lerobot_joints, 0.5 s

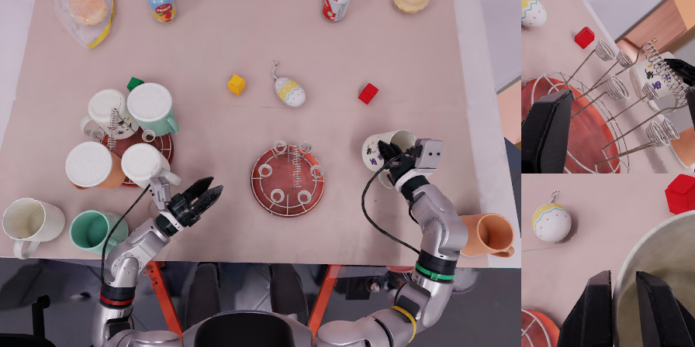R joints -28 -61 -16 12 71 55 14, 383 -294 150, 88 26 -40, 11 -92 -37, 12. L joints -8 39 2 -23 -93 36 -8, 300 71 152, 65 -76 1, -50 -42 76, 54. Camera 137 -5 853, 26 -3 -97, -2 -100 2
{"right_j1.pos": -28.4, "right_j2.pos": -61.0, "right_j3.pos": -15.6, "right_j4.pos": 12.3, "right_j5.pos": 70.7, "right_j6.pos": 54.9, "right_j7.pos": 13.7, "right_grip.pos": 14, "left_j1.pos": -8.1, "left_j2.pos": 39.5, "left_j3.pos": 2.1, "left_j4.pos": -23.4, "left_j5.pos": -93.0, "left_j6.pos": 36.1, "left_j7.pos": -7.9, "left_grip.pos": 64}

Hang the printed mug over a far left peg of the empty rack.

{"right_j1.pos": -35.8, "right_j2.pos": -52.1, "right_j3.pos": -18.8, "right_j4.pos": 9.3, "right_j5.pos": 78.1, "right_j6.pos": 52.2, "right_j7.pos": 7.8, "right_grip.pos": 0, "left_j1.pos": -15.3, "left_j2.pos": 35.0, "left_j3.pos": -0.2, "left_j4.pos": -13.7, "left_j5.pos": -92.8, "left_j6.pos": 36.3, "left_j7.pos": -15.6, "left_grip.pos": 65}
